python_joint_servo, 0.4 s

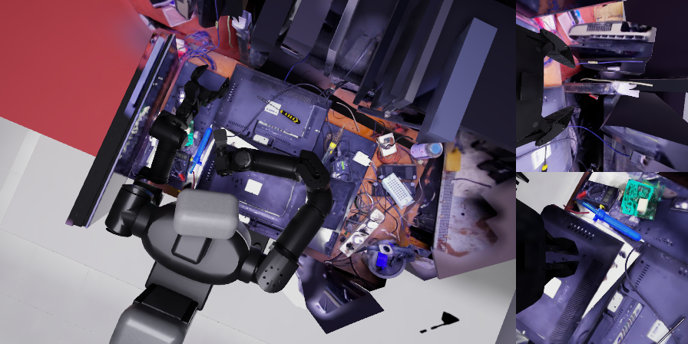R joints -85 -15 109 -111 -156 20 -71, 246 46 112, 0 0 -100, 52 -85 0, 13. L joints -1 9 2 -119 10 44 -5, 590 226 210, 94 -14 -30, -15 -99 1, 92. Camera 222 -96 1462, 4 1 -100, 39 -92 0
right.servo_j([-1.492, -0.265, 1.901, -1.945, -2.718, 0.354, -1.244])
right.gripper.move(0.013)
left.servo_j([-0.020, 0.162, 0.034, -2.083, 0.172, 0.759, -0.083])
left.gripper.move(0.092)

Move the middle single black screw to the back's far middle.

right.servo_j([-1.526, -0.397, 1.928, -2.112, -2.667, 0.416, -1.237])
